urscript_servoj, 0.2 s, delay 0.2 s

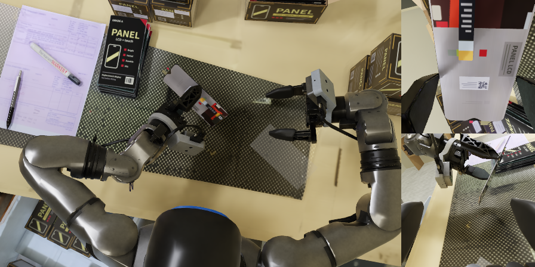R joints -76 -75 60 19 78 21 87, 272 -103 186, -15 97 -21, 92 6 -38, 82. L joints -81 72 -93 -53 21 59 -18, 299 60 119, 78 -41 -46, -28 43 -86, 72. Camera 99 9 922, 16 2 -99, 14 -99 0
servoj([-1.3276, -1.3151, 1.0461, 0.3359, 1.3550, 0.3633, 1.5213]) # right
rq_move(0) # right
servoj([-1.4214, 1.2565, -1.6170, -0.9185, 0.3657, 1.0261, -0.3214]) # left
rq_move(30) # left

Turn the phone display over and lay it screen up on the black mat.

servoj([-1.3328, -1.3158, 1.0574, 0.3387, 1.3609, 0.3588, 1.5238]) # right
servoj([-1.3710, 1.3926, -1.7516, -0.8497, 0.6803, 0.7604, -0.0229]) # left
rq_move(45) # left
